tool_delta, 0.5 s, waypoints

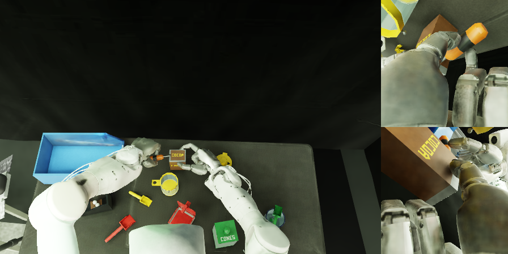R -23 1228 507, -94 33 11, -14 -7 -99, 49, tips -57 -66 198, -56 -127 198, -28 -80 96, -7 -84 89, 10 -90 78. L -128 1229 509, 21 98 3, 3 -4 100, 16, tips -41 82 191, -41 107 192, -26 77 97, -6 78 93, 13 85 83. Camera 1311, 1 88 47, 100 -1 0

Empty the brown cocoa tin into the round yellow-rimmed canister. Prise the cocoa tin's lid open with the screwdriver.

R500500500500500500485t500500500i500500500 L492501481500509501484t500499500i500500500
